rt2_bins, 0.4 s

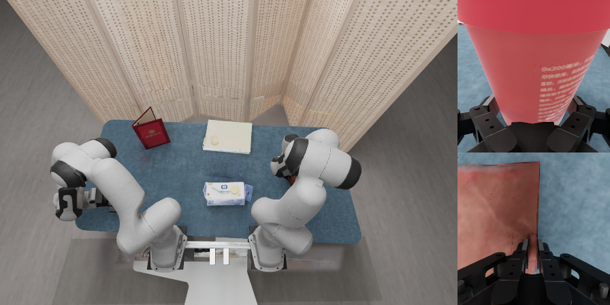R 333 -398 33, -18 -16 -97, -44 90 -7, 9. L 207 487 20, 16 -91 -39, -98 -18 0, 80. Camera -189 -33 1264, 48 -2 -88, 0 -100 2

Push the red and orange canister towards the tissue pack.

0 114 166 129 138 132 103 255 135 63 140 128 127 128 171
